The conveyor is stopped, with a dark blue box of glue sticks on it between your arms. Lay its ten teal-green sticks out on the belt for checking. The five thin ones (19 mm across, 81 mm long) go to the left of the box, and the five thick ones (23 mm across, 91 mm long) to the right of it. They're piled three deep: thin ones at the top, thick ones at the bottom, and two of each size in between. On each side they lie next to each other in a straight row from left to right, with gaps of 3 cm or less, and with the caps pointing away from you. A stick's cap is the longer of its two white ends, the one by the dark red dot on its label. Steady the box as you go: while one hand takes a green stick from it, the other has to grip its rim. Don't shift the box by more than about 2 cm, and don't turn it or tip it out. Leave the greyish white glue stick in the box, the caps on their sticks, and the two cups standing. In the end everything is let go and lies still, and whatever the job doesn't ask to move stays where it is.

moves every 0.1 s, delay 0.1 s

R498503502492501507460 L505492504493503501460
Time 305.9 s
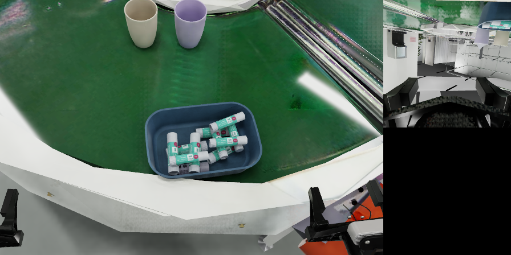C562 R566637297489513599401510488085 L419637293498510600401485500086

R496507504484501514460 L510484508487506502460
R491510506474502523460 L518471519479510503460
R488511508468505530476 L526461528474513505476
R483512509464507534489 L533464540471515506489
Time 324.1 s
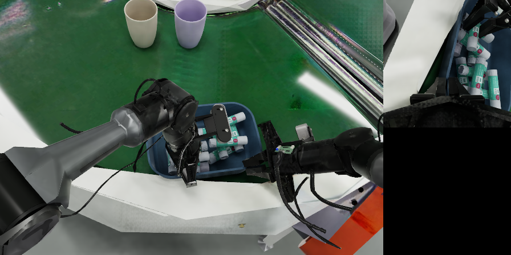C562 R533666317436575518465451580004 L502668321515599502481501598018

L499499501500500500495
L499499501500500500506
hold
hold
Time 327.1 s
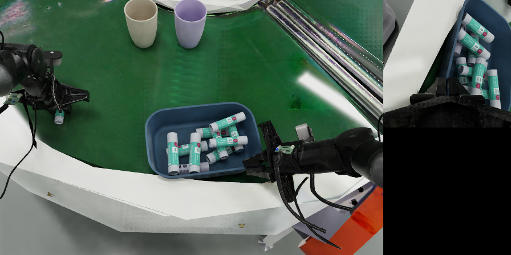C562 R533666317436575518465451580003 L429679355501599514400502495018

L495503502
L495503502
L496503501
L496502501
L495502501
L496502501
L496502502
L495502502
L496502502
L496502502
L496502502
L496502502
L496502502
L496501501
L497501501
hold
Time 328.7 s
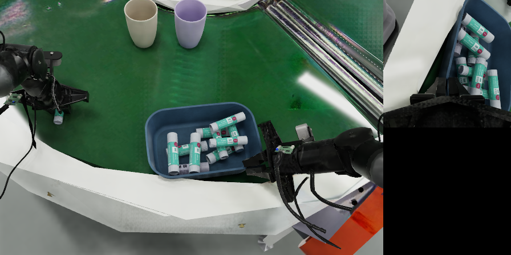C562 R533666317436575518465451580003 L429680356500599515400501495018

hold
hold
L499501500500500500514
L499501500500500500508
hold
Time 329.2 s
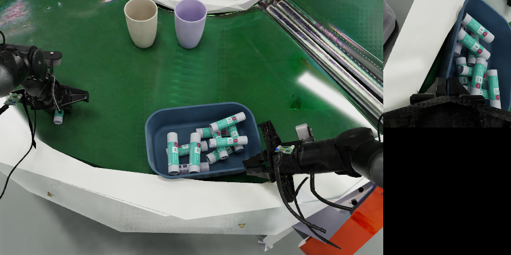C562 R533666317436575518465451580003 L428680356500599515400501495026

hold
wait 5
L500485500
L500470500
L508446502501504500500
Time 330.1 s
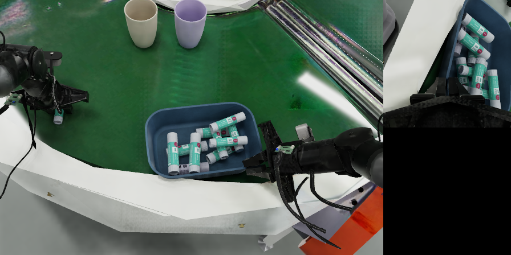C562 R533666317436575518465451580003 L429679356500599515400501495027

L516426505503507500500
L539432508506515500500
L561446509507523500500
L578468508507529500500
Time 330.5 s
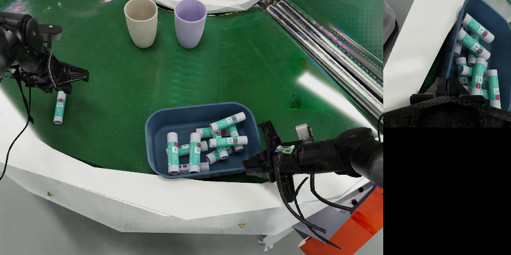C562 R533666317436575518465451580003 L437659360502598520400500508027

L584482506506531500500
L586493501505531500500
L587496496506530499500
L587494491507530499500
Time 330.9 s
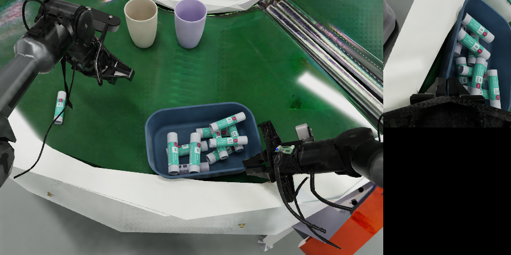C562 R533666317436575518465451580003 L464657363508597525409497541027

L588492487507529498500
L587490483508529497500
L586490477508529497500
L580489473507527497500
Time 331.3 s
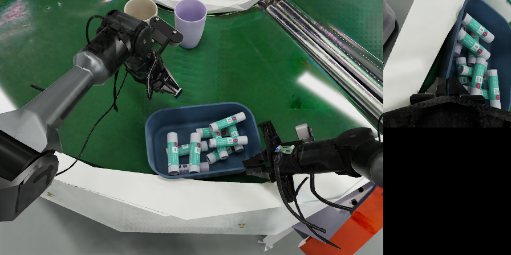C562 R533666317436575518465451580003 L488658360515595527424494565027

L576488471507525496500
L561487473506521496500
L549487476505517496500
L531486485504510496500
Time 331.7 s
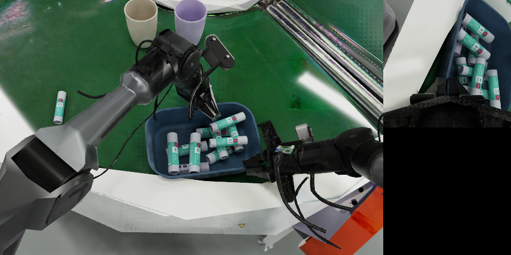C562 R533666317436575518465451580003 L510660353523594526444490583027

L517485492503505496500
L509484496502502496500
L507483498502501496500
L507483499502501496500
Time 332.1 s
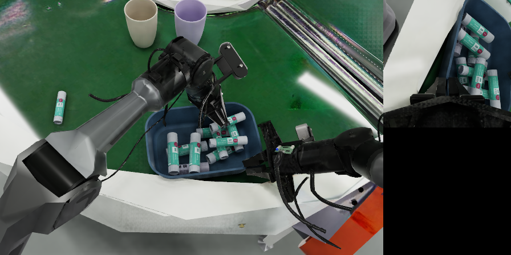C562 R533666317436575518465451580003 L514660351525593526449490586027

L507483499502501496500
L507483498502501496500
L506483498502501496500
L506483498502501496500
L506483498502501496500
L506483498502501496500
L506484498502501496500
L506484498502501496500
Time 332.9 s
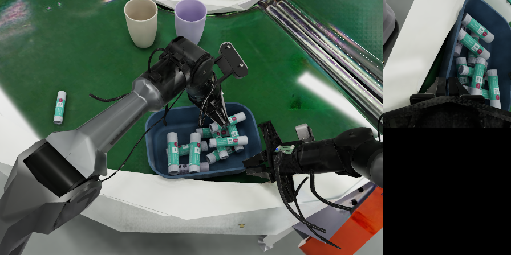C562 R533666317436575518465451580003 L514660351525593526449490586026

L505486499502501497500
L505488499502501497500
L504488499502501498500
L504489499502501498500
L505488499502501497500
L505488499502501497500
L504489499
L504489500
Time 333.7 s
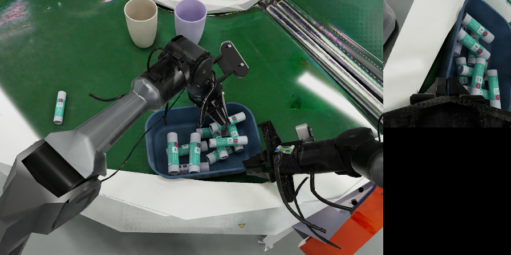C562 R533666317436575518465451580003 L515659350526593526450490586026

L504489500
L505489500
L504489500
L504489500
L505489500
L505490500501500497500
L505490500501500497500
L504489500501500497500
L504491500
L503492499
L503492500
L503492499
L503492499
L503492500
L503492499
L503492499
L503492499
L503492499
L503492499
L503493499
L503493499
L502493500
L502493500
L502493500
L502493500
L502493500
L502494500
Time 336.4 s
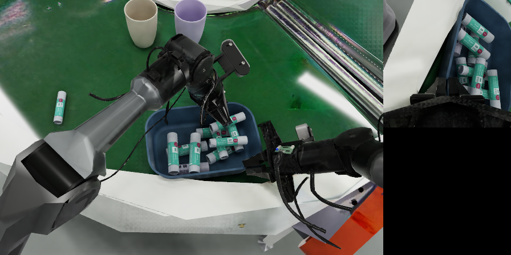C562 R533666317436575518465451580003 L515658350527593526450491586026

L501495500
L501495499
L501495499
L501495500
L501496500
L501496499
L501496499
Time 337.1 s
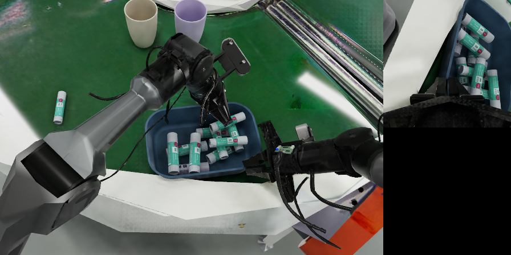C562 R533666317436575518465451580003 L516657351528592527450490586026

L500497499
L500497498
L500497498
L500498499
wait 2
